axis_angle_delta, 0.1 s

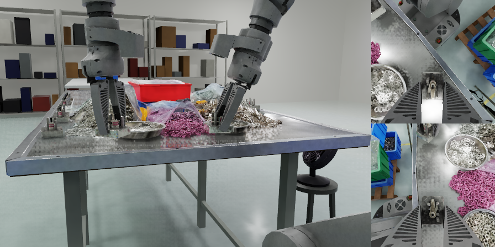R 469 117 48, 7 37 -93, 98 -18 1, 55. L 501 381 52, -5 -5 -100, -71 71 0, 54. Camera -236 492 187, 91 -36 -17, -37 -93 0

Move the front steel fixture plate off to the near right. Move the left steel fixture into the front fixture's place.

right position: 0.3 -2.3 0.9; rotation: 0.20 0.16 -0.97 0.4; gripper: 1.3
left position: -0.1 -1.5 0.5; rotation: 0.02 0.00 1.00 4.8; gripper: 1.2
